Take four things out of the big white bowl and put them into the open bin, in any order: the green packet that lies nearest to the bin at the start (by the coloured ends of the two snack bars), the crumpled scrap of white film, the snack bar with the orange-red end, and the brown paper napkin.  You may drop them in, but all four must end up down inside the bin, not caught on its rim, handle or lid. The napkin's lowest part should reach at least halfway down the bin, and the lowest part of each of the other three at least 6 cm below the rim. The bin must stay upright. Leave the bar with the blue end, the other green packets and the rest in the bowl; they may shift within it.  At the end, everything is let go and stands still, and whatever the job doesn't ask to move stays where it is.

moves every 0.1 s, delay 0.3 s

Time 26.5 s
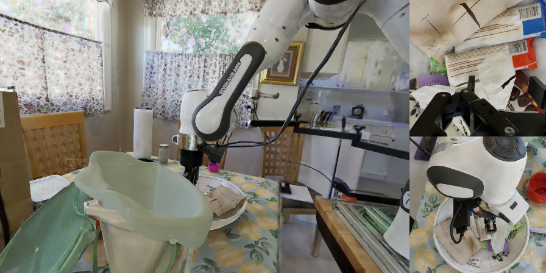C512 R494591410502600496480497402069e569441382

R497505505504499501460
R497505504503500501460
R498504502502501501461
R499503501501501501462
R500502501501501500462
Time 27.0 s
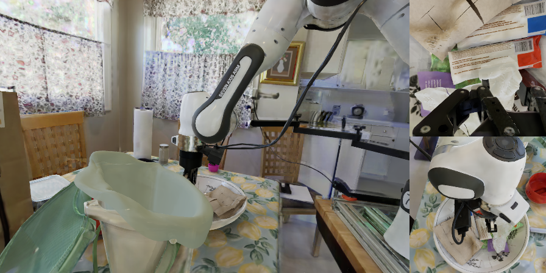C512 R494592411501600498482499402039e568442382

hold
hold
hold
hold
R501491500
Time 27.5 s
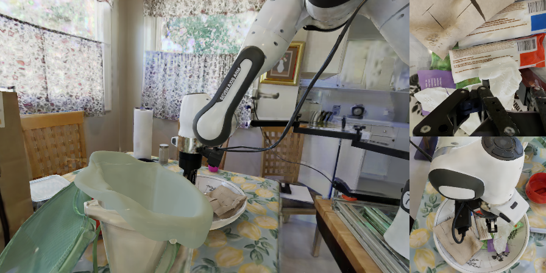C512 R493593411500600500481500402038e567443382

R501482500
R500470498
R501459496
R502444491
R504433485
R507435482
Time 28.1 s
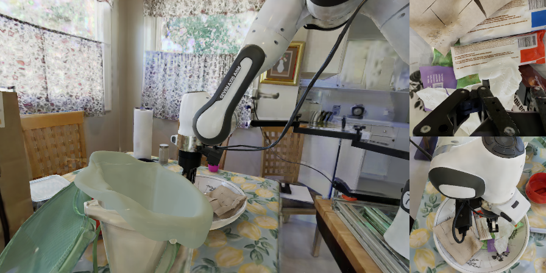C512 R492591412500600501481501402038e568442381

R511442482497501498490
R514460484497501498490
R515476487496501498490
R514487489496501499490
R513492490496501499490
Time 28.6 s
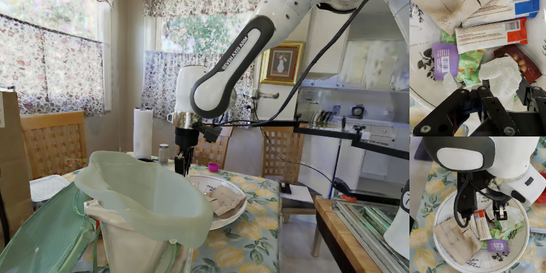C512 R489572410499600503482503402038e574433376

R511493491496501499490
R510491491496501499490
R508491493
R506492495
R504495497
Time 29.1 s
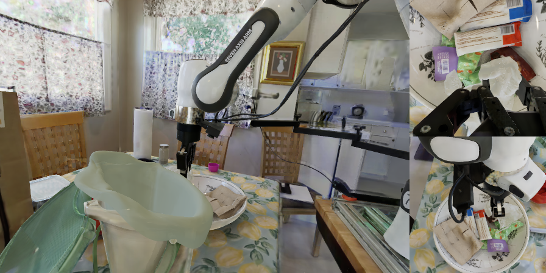C512 R490570409500600502480502402038e576430375

R502498499
hold
R500502501
R499502501
R498502501
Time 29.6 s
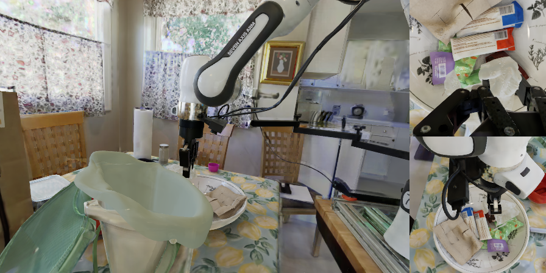C512 R492567407500600500480500402038e579428374

R498502501
R498502501
R498502501
R498502501
R498501501
R498501501
R498501501
R498501501
R498501501
R498501501
R498501501
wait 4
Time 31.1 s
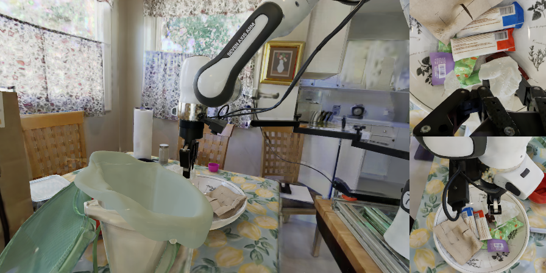C512 R493568407501600499480499402038e578428374

hold
R500492498501501500490
R501484495501503500490
R502467490501506500490
R504452485500510500490
R507435478500513499490
R510424474501515499490
R513419472501516499490
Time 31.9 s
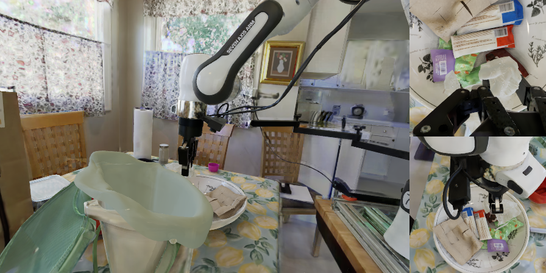C512 R491565407500600499479499402038e580427373

R516419470501517499490
R516423465501518499490
R514428462501519499490
R509440457501519499490
R505451455501519499490
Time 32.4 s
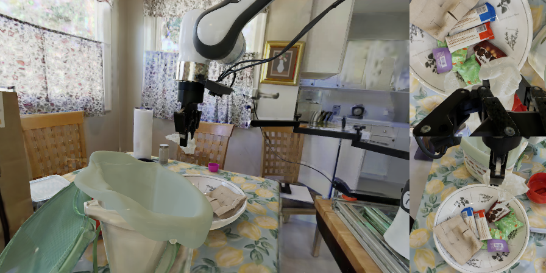C512 R490538400499600499463499407038e590418363

R500465455501517499490
R496474457500516499490
R493482458500515499490
R490487458500515499490
R489492458500514499490
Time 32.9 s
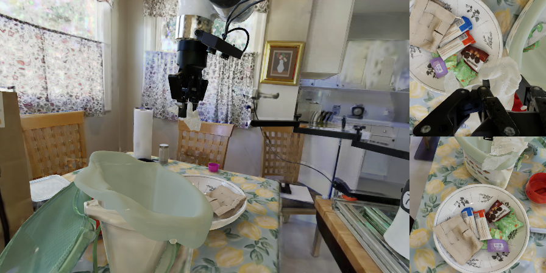C512 R490518385499600500446499416038e600413354

R487496457500514499490
R486499458500513498490
R484503459500513498490
R483504460501512498490
R482505461501512498490
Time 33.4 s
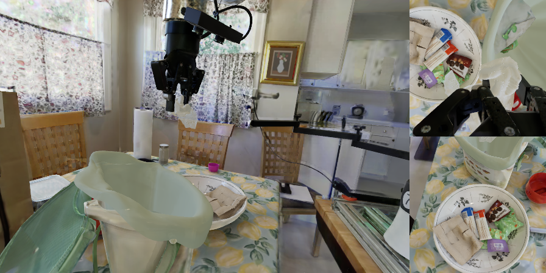C512 R485514368498600499434498425038e600412351

R482508462502512498490
R482510464503512498490
R484516467503510498490
R485521471503508498490
R488518482503506499490
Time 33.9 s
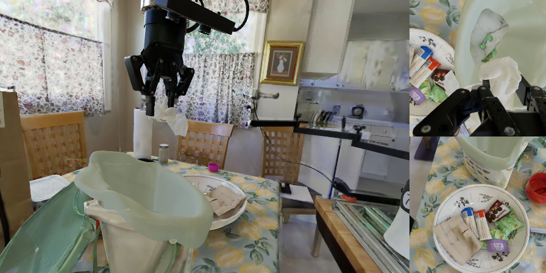C512 R479515351499600497425497434038e595414350

R490519488503505500490
R490519492503504501490
R491518493504503501464
R492517494504502501464
R493512495504502501464
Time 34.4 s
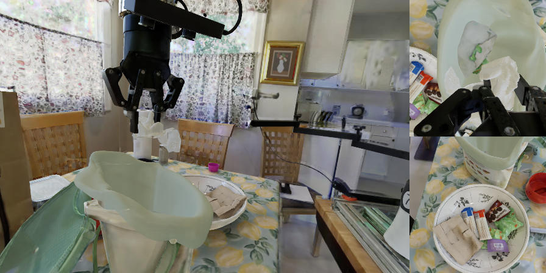C512 R475522341501600497421499439036e589417350

R494510497503502502490
R494509498503502502490
R494509498503502502490
R495510498503502502490
R495510497503502502490
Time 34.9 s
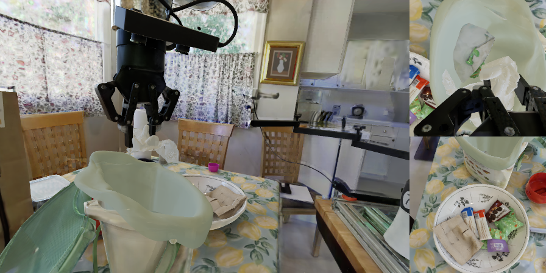C512 R474527338502600497421500439036e586418351

R496509498504502502490
R497507499504502501490
R497505500504502501490
R497503501503502502532
R497501501503502502532
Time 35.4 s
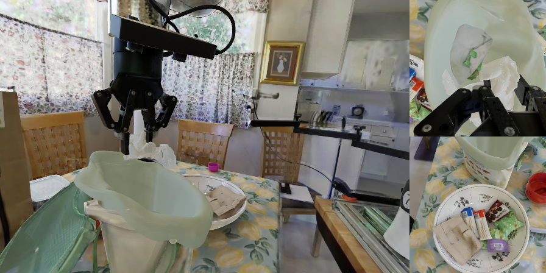C512 R473529337501600497421499439036e584419351

R497501502503502502532
R497501502503502502525
R498501501503502501516
R500502500502501501508
hold
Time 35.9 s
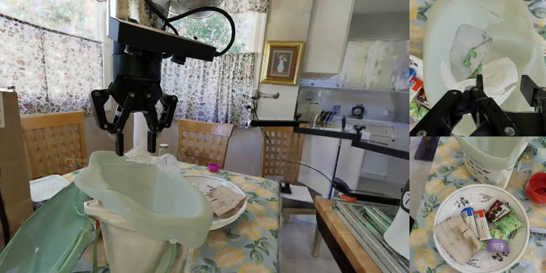C512 R473530337501600498421500439056e584419351

hold
R502501501
R502501501
hold
hold
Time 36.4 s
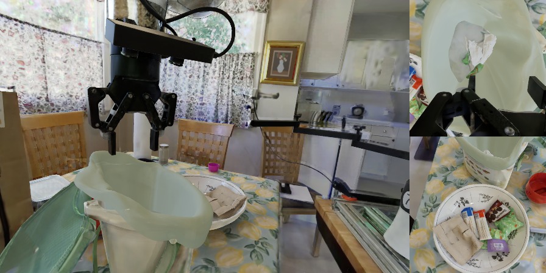C512 R472530336500600500420500440068e583419351

hold
hold
R500498501
R500498501
R500498501
